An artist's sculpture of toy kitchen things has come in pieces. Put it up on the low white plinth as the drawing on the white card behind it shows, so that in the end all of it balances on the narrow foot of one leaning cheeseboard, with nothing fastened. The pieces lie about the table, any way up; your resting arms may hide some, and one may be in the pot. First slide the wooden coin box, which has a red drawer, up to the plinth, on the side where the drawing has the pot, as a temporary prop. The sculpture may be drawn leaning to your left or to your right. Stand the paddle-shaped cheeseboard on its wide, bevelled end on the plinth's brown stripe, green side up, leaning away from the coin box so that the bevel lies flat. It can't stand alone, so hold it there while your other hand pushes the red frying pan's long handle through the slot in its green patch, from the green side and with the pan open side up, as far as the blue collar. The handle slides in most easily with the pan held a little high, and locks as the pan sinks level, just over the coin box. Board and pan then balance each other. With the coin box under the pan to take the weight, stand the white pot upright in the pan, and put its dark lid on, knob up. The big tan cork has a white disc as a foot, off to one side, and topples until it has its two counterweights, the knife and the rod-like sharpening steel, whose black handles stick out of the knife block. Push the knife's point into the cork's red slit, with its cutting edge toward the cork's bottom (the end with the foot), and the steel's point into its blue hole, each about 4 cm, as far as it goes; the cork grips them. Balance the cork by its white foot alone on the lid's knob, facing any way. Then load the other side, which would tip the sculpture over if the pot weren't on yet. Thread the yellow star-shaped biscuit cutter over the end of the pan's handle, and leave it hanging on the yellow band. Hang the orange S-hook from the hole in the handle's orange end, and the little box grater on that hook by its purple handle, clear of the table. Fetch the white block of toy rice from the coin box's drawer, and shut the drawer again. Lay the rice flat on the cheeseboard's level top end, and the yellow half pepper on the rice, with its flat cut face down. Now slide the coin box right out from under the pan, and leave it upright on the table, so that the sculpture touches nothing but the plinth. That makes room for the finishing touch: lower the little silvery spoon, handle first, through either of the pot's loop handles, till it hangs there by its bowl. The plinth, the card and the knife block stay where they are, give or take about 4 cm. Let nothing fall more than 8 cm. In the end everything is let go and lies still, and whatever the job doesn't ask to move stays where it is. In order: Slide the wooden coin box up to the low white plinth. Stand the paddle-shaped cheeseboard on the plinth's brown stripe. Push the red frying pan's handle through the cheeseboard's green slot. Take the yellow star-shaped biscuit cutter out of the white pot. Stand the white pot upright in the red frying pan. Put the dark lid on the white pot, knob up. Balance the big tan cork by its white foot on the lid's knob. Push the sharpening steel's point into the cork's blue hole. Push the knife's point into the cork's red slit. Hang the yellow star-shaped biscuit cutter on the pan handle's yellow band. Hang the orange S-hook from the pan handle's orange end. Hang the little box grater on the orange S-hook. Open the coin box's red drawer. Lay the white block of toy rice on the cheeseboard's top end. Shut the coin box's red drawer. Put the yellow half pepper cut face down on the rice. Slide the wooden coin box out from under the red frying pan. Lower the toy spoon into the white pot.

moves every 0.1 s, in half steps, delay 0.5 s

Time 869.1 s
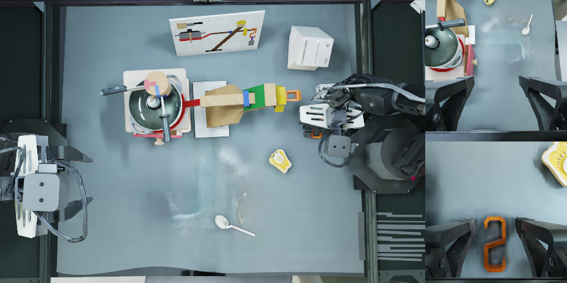C586 R572711265498591459600499491048 L447643242558581500500501600060

hold
R503500497
R503500497
R504502496
R503502497
hold
R504502496
hold
hold
R504502496
hold
R503502497
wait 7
R500500500501500501460
R500500500501500501460
R500500500501498501466
R499498501501500501472
R500498500500500500472
R500498500500500500472
hold
hold
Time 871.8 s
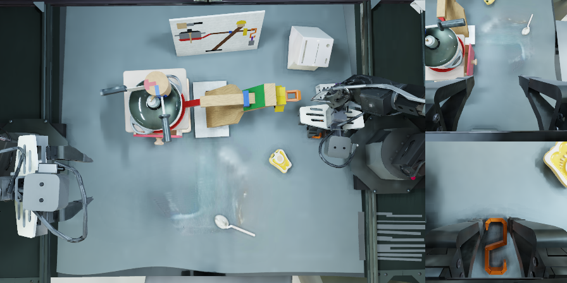C586 R572712265497591459600499491028 L447643242558581500500501600060

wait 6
R501492501
R499484501
R503468500
R500454503
R506452503503496494490
R511458503506492489490
R521474502510486479490
R531486503516482473490
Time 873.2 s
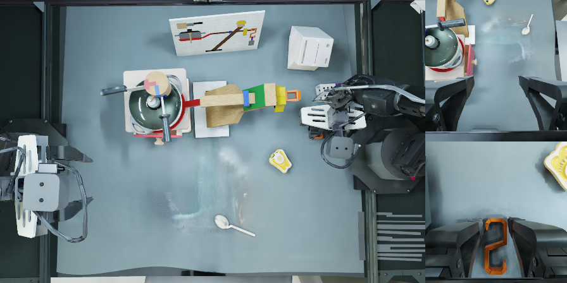C586 R573709264498591459600498492028 L447643242558581500500501600060

R535490507519480470490
R535490513521478470490
R531488523526480472490
R528488526527480473490
R521484533531482475490
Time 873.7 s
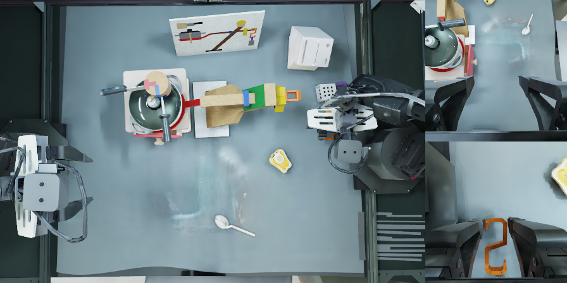C586 R580702263516592465599483500028 L447643242558581500500501600060

R518482535533480476490
R511478537534480480490
R507476541535482482490
R500472542537482486490
R495470544538482488490
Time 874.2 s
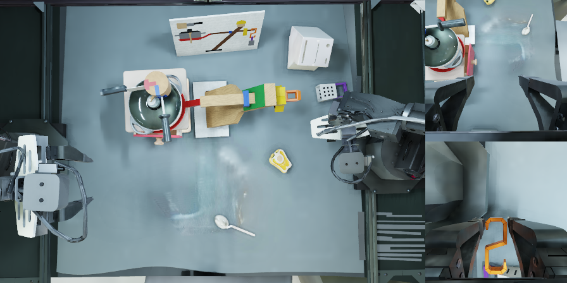C586 R588700266538591484592463508028 L447643242558581500500501600060

R488468542540482492490
R483466542541484493490
R476462541541484496490
R471460539541482499490
R467458535541482502490
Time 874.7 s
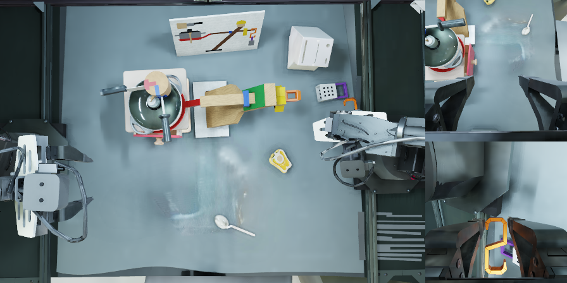C586 R591695274551585514585447507028 L447643242558581500500501600060

R463456534541482505490
R459456529541482507490
R455454528541482510490
R449462522539482514490
R446470519538480516490
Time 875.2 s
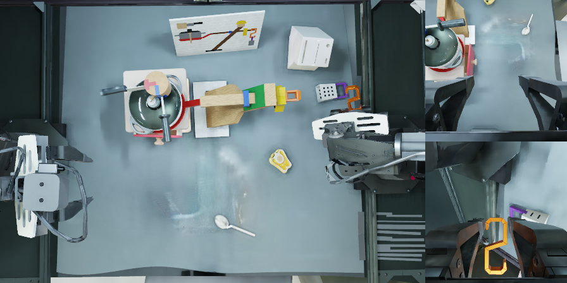C586 R588688282551573545582443500028 L447643242558581500500501600060

R440484514537478517490
R439496509535478519490
R459500507523484511490
R466504503517484509490
R467506501515484510490
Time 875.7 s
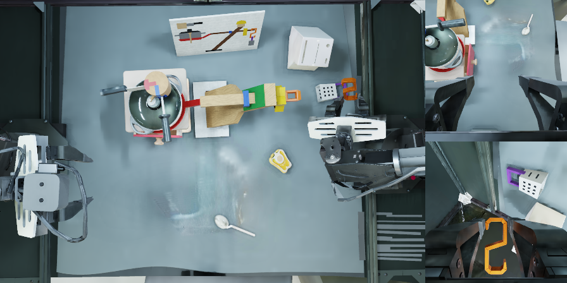C586 R581680287538559571587451494028 L447643242558581500500501600060

R463506500517484511490
R470504498513486507490
R477504500511490506490
R477504500508490506490
R480504500508490506490
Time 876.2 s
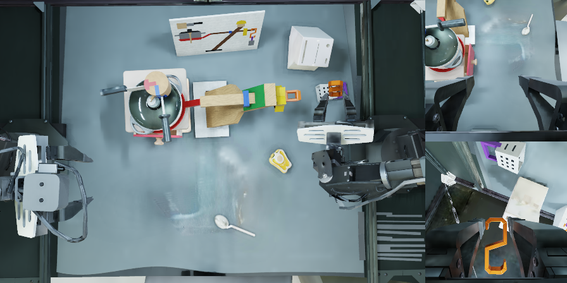C586 R571679288521547586593464497028 L447643242558581500500501600060

R479504498508488506490
R482504498507490504490
R486504500504492501490
R489502500504494501490
R492502500
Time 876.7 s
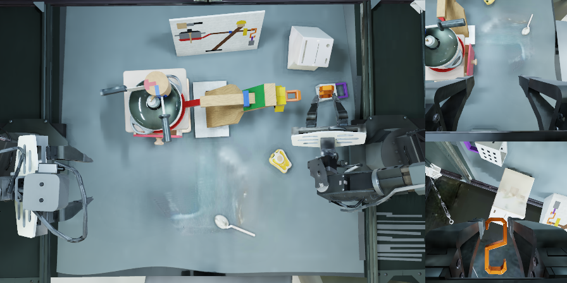C586 R567680288513542590595469501028 L447643242558581500500501600060

R494500500
R496500501
R496502501
R496502501
hold
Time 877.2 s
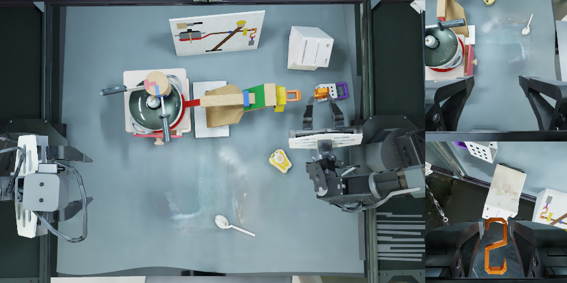C586 R564681287508540591596471504028 L447643242558581500500501600060

R496500501
R496500501
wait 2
R490500501500500500490
R484502501500502503490
R479504501
R473502501
R479500501
R482500501
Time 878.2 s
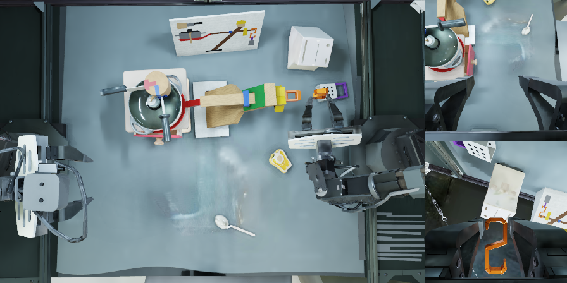C586 R564681287507539592596471505028 L447643242558581500500501600060

R480502503500500503490
R479502501
R482500501
R484500501
R493500501500502500490
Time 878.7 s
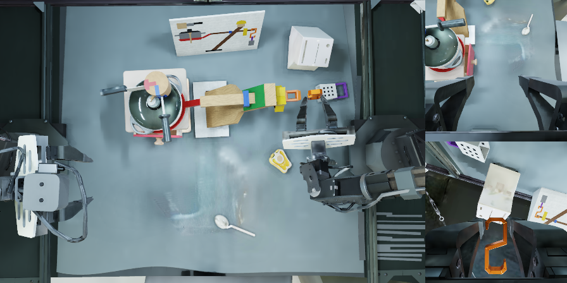C586 R561682287507539592596471505028 L447643242558581500500501600060

R499500501
hold
hold
hold
hold
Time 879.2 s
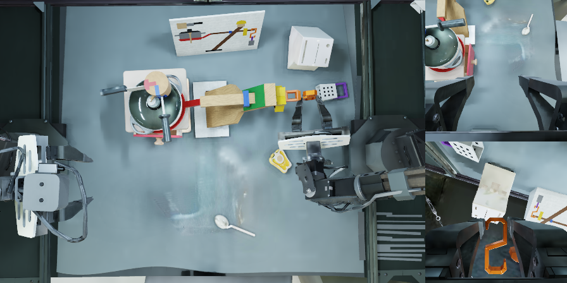C586 R559683287507539592595471505028 L447643242558581500500501600060

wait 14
R496500501
R490500501
R486500500
R484502501
R483504500
R483504500
R483504500500498500490
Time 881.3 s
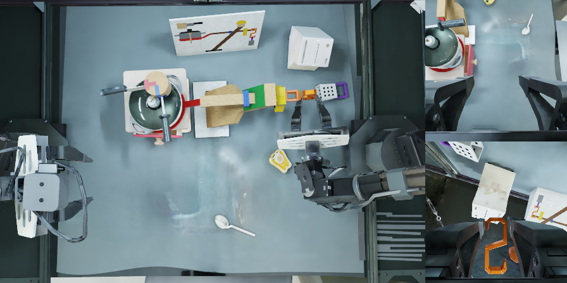C586 R558682287508539592596472504028 L447643242558581500500501600060

R486504500
R489506500
R489506500
R489506500
R492504500
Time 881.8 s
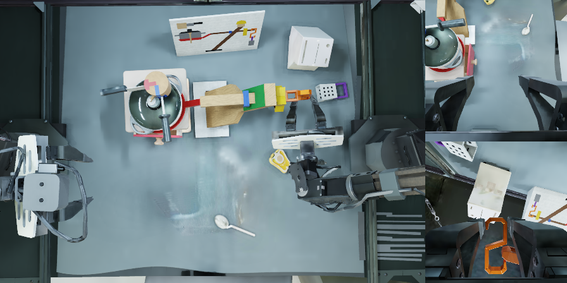C586 R555683287508539592596472504028 L447643242558581500500501600060

R496504499
R500504497501498499490
R500504497
hold
hold
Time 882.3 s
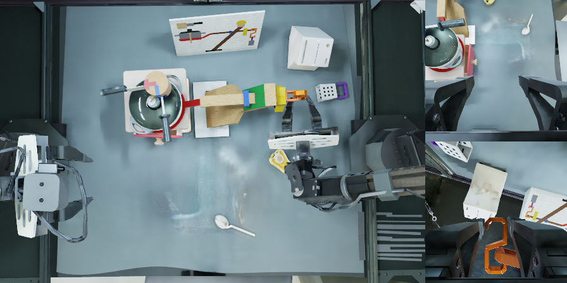C586 R553684287508539592596471504028 L447643242558581500500501600060

hold
R501502499
R501502496
R503504497
R501506499
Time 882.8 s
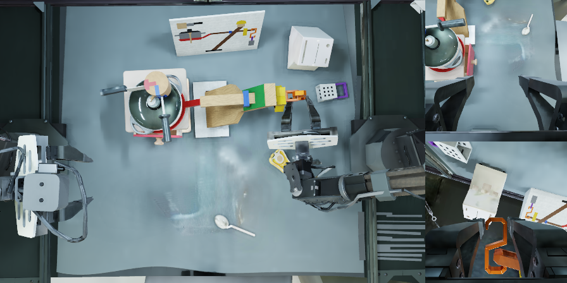C586 R553685287508538592596471504028 L447643242558581500500501600060

R504510499
R504510499
R504512499
R506510500
R504508499
R506506500
R503504500
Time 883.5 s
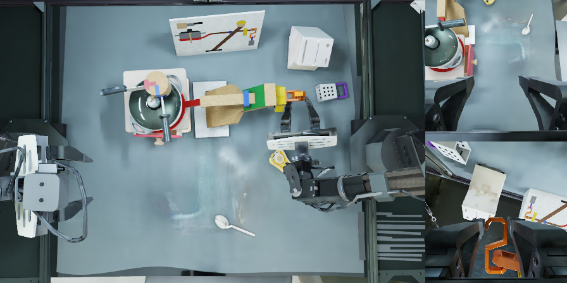C586 R553686287508538592596472504028 L447643242558581500500501600060

hold
R503502500
R504502499
R504502499
R504502499
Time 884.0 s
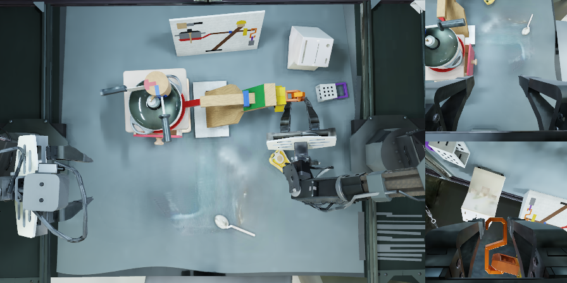C586 R553687287507538592596471504028 L447643242558581500500501600060

R504502499
R504502499
R503502500
hold
hold
hold
R501500501500500500514
R500500500500498500512
R500500500500498500510
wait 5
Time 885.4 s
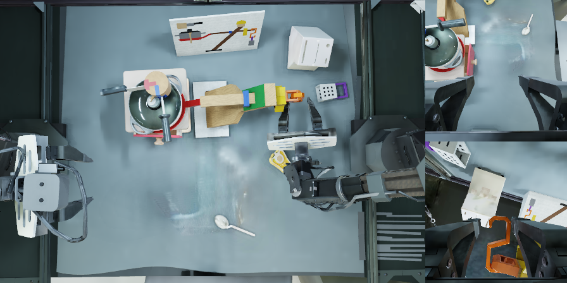C586 R554687287507538592596471505039 L447643242558581500500501600060

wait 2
R499498496
R500496492
R500492480
R500488475
R497482463
R495478458497502503500
R505480465491508503518
R514482475486512503518
R528488492476520501510
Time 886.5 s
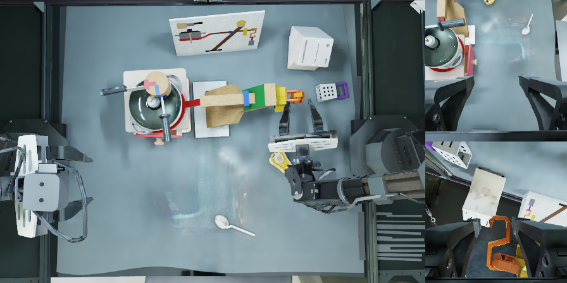C586 R554686285507537592595470505039 L447643242558581500500501600060

R541492505469524503500
R547496510465528507500
R549498510462528507500
R551500506462526507500
R549502502462524510500
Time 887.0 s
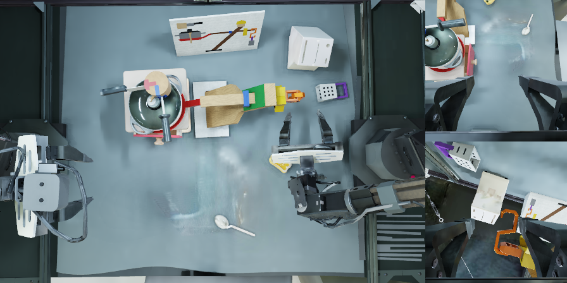C586 R557683278511544589596470502057 L447643242558581500500501600060

R547504496462522512500
R542504492460520514500
R535504488462520515500
R531502483462520518500
R527500487462520518500
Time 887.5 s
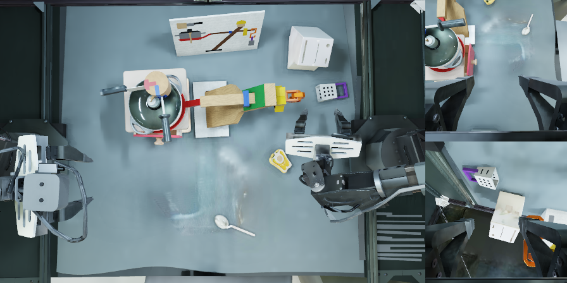C586 R569682279523570568597476491057 L447643242558581500500501600060

R524498493463520517500
R520496509466524514500
R515492521466526511500
R512488533469528511500
R504482535472526514500
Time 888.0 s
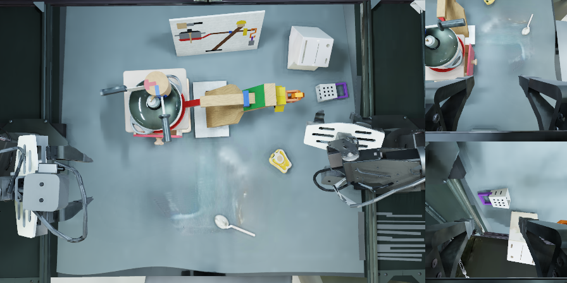C586 R576682277521588542598485484057 L447643242558581500500501600060

R497482528479522513500
R496484524484516513500
R493484521490512513500
R493484521491510511500
R491486520493510510500
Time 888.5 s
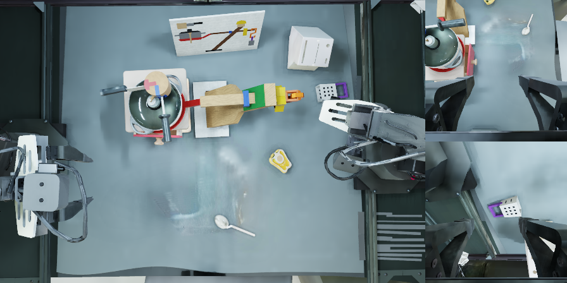C586 R581681281520596519595486472057 L447643242558581500500501600060

R491486520494510511500
R491486520494508511500
R491486520494508511500
R491488517496506507500
R489490511497504506500
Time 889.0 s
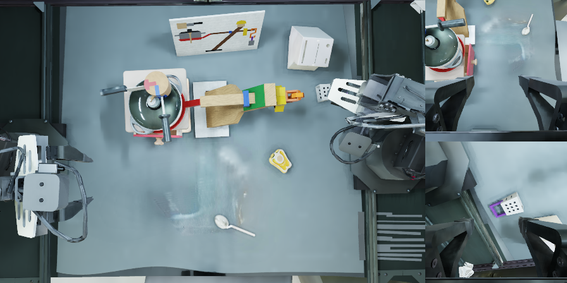C586 R583678285514599508593490465057 L447643242558581500500501600061

R487494507
R489494508
R489494508
R490494507
R490494507
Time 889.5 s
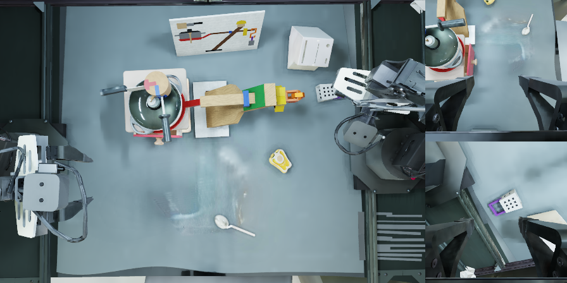C586 R583677287511599505592492462057 L447643242558581500500501600061

R489494508
R490496507
R490494507
R490494507
R490494507
R489496506
R489494508
R491496506
R493496504
R493498504
R493498504
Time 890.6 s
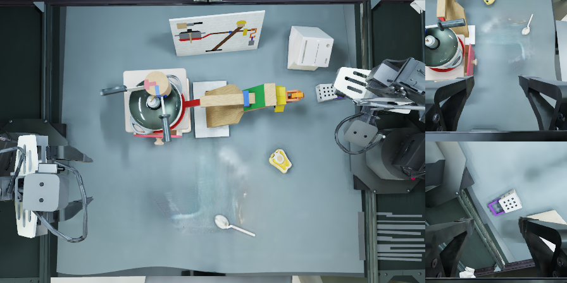C586 R583677287510599505592493462057 L447643242558581500500501600061

R493498504
R494498506
R493498504
R493498504
R493498504
R493498504
R493498504
R501484527496510513500
R510472550490518524500
R518482552486526528500
R517496543483526528500
R508524520477524525500
R504542504470524521500
R503556492466526520500
R504560487466528520500
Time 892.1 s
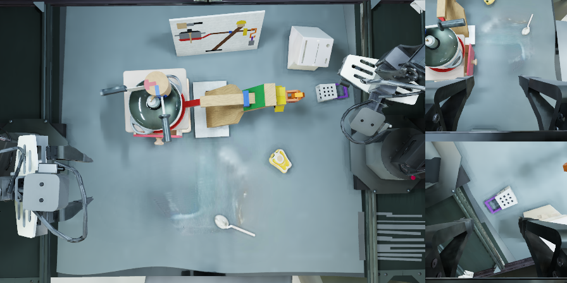C586 R585674294498600498589501453057 L447643242558581500500501600061

R503558486470530521500
R502554487472530522500
R500548489473532524500
R500544492474534522500
R500540492477534522500
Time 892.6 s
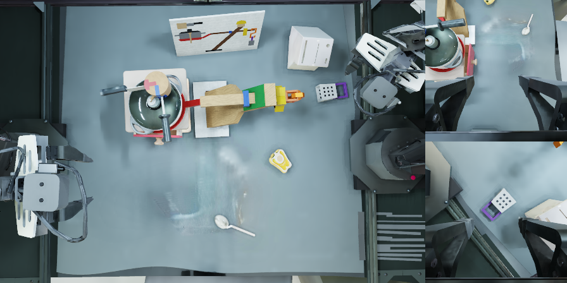C586 R586682295482597481579503439057 L447643242558581500500501600061

R499536493479536524500
R499532496481536524500
R500530497481538524500
R500530497483538522500
R500524500484538521500
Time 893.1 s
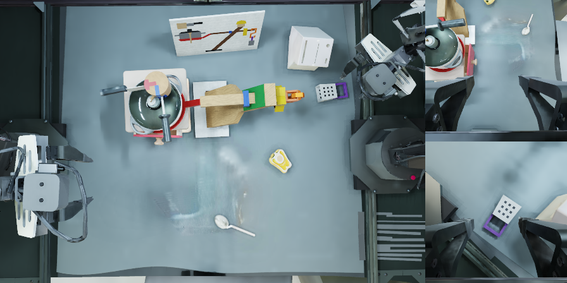C586 R587693294459586471561503421057 L447643242558581500500501600061

R499518499489528514500
R500514500490524513500
R499514499490524513500
R501514499491528514500
R501514499493526513500
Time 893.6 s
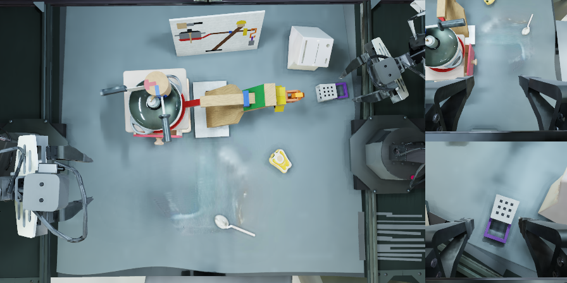C586 R587698295440576476540502408057 L447643242558581500500501600061

R503512500491524511500
R500508497493516507500
R497504494496508504500
R496502493497504503500
R496502490
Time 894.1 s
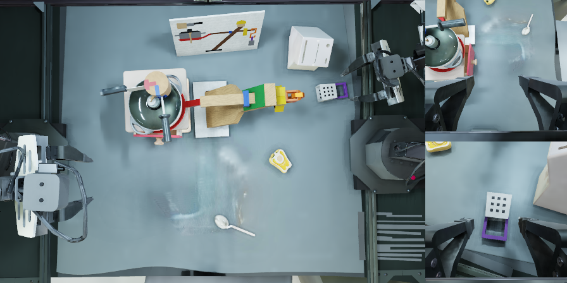C586 R588701297430570485523501403057 L447643242558581500500501600061

R496500490
R497500491
R497500491
R497500491
R497500491
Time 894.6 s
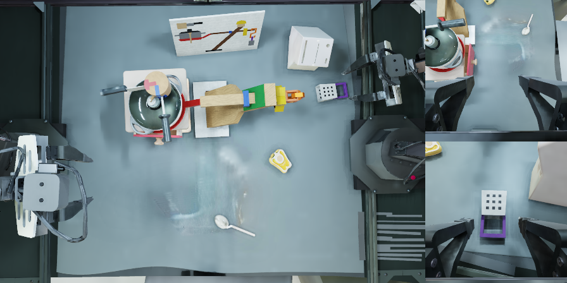C586 R588702298428568488517500401057 L447643242558581500500501600061

R496500493
R496500493
R497500494
R497500494
R497500494
R499500496
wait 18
R494506497
R486510494
R480518494
R472522494
R470526493
R472524494
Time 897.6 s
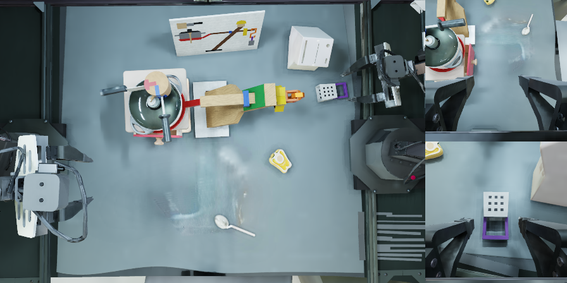C586 R588702297427567488515499401057 L447643242558581500500501600061

R480518494
R484514496
R486512497
R484512496
R484512493
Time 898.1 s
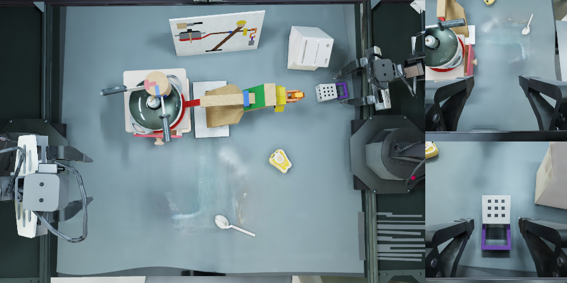C586 R583706296427567488515499401057 L447643242558581500500501600061

R487512493
R489510494
R494506497
R497504500
hold
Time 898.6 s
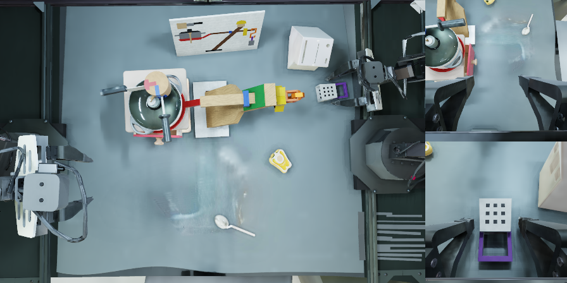C586 R580709295427567488515499401057 L447643242558581500500501600061

hold
hold
hold
hold
R500500500500500500460
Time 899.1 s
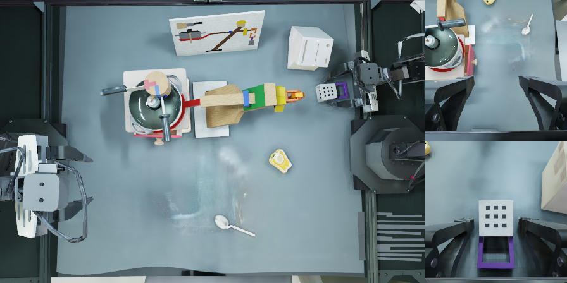C586 R579710295427567488515498401057 L447643242558581500500501600061

R500498500500500500460
R500498500500500500460
R501498501500500500460
R501500501500500500460
R500498500500500500460
hold
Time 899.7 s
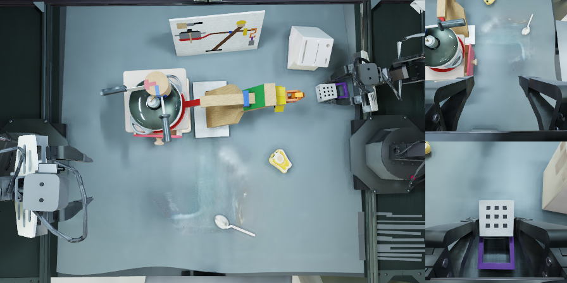C586 R578710295427567488515499401041 L447643242558581500500501600061

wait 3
R500490500
R501482501
R500466500
R500454500
R499454501496504499490
R497460503492510497490
R494476506484518496490
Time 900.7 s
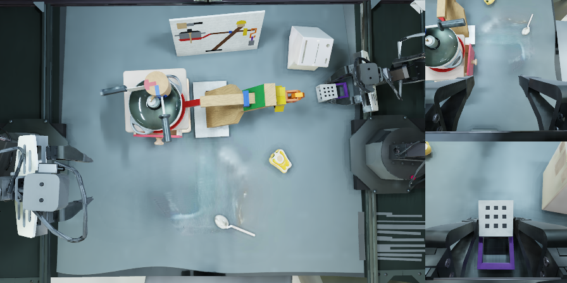C586 R578709295427567488515498401041 L447643242558581500500501600061

R490486507479524496490
R489494506475530494490
R489496506475532494490
R489496503475532494490
R487498498473532496490
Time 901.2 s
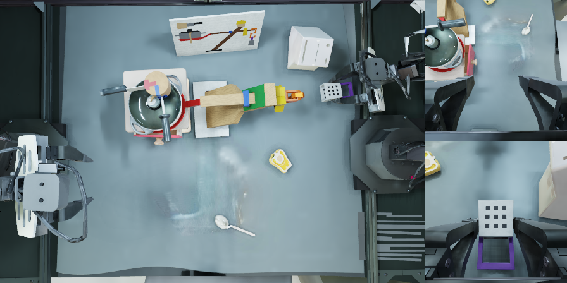C586 R578701293427567488506488401041 L447643242558581500500501600061

R489500497470530496490
R487500498470532496490
R487498498472532494490
R487498498473532496490
R489498497472532497490
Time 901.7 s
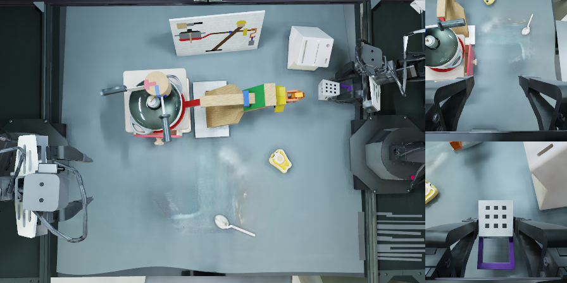C586 R575700294428568491481467407041 L447643242558581500500501600061

R489500497472532497490
R487500498473532496490
R487498498475532497490
R489498500475532497490
R490498499472532497490
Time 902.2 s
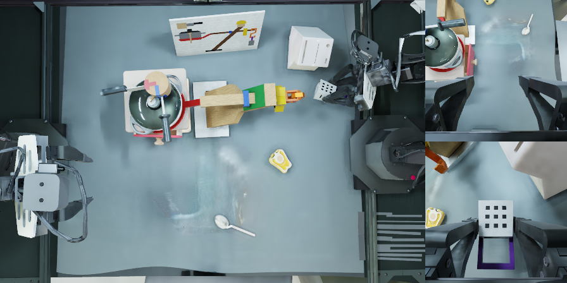C586 R573700293428569493458448426041 L447643242558581500500501600061

R489498500472532497490
R489498497473532498490
R489498497475532497490
R489498500475532497490
R489498500473532498490
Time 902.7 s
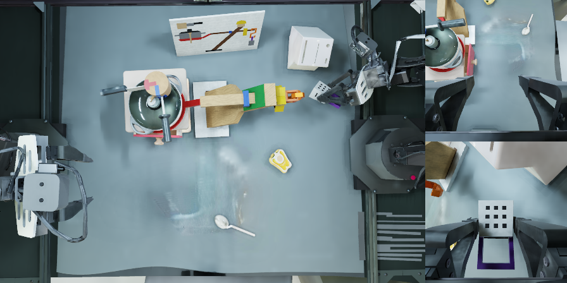C586 R570699292428570495440435453041 L447643242558581500500501600061

R490500501473532498490
R493500501484520498490
R497500503496508499490
hold
hold
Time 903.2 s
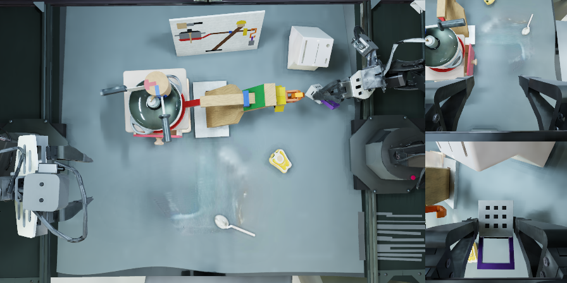C586 R568699291429570497431429482041 L447643242558581500500501600061

hold
hold
R497500500489512500490
R493498499480524500490
R490498496475530500490
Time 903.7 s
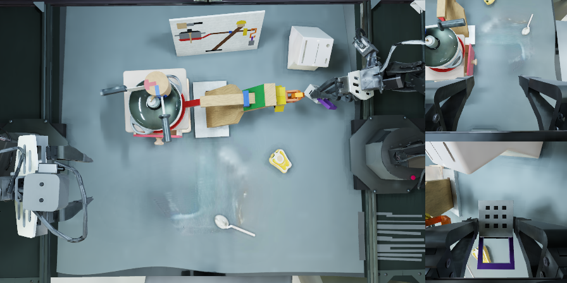C586 R567699291429570498430429493041 L447643242558581500500501600061

R489498497475532500490
R490498499472532500490
R492498497472532500490
R492496497472532500490
R492498497473532501490
R492498497473530501490
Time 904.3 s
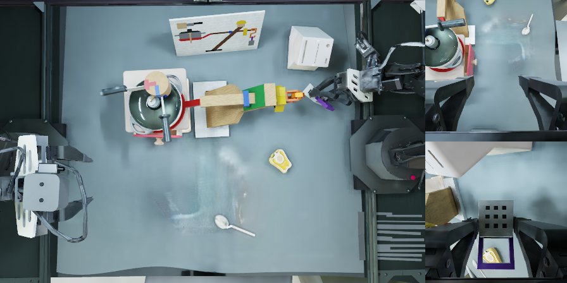C586 R566698290429570500431430520041 L447643242558581500500501600061

R492498497473532501490
R492498497472532500490
R492498497472532500490
R492498497473530501490
R494498497473530501490
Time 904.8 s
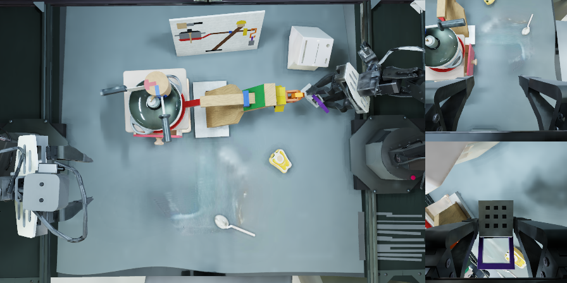C586 R564698289429570502441439552041 L447643242558581500500501600061

R494498497472532503490
R494498497473532501490
R493500496473532501490
R493500496472532503490
R494500497472532503490
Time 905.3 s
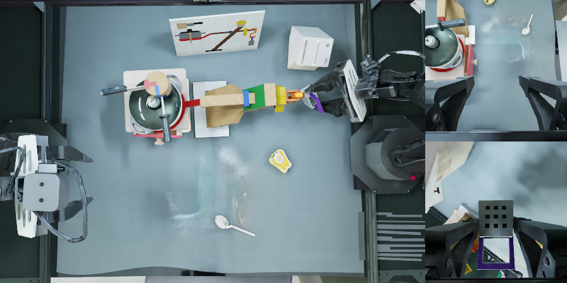C586 R562697289429571504456452576041 L447643242558581500500501600061

R494500497472530503490
R496500499472532503490
R496500496470532501490
R496502496472530503490
R496502496472528503490
